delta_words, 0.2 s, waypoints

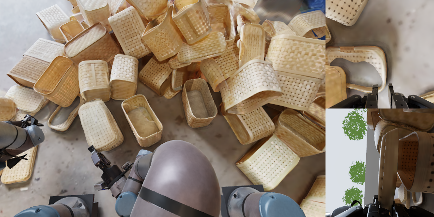R -280 758 153, -67 -4 74, 4 100 8, 19. L -604 857 283, 16 91 39, -33 42 -85, 20. Camera 956, 2 91 42, 100 -2 0

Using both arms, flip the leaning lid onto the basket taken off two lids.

R left 3 down 22 away 11 ccw 1 close 19 L right 4 down 47 away 14 tipaway 0 open 1
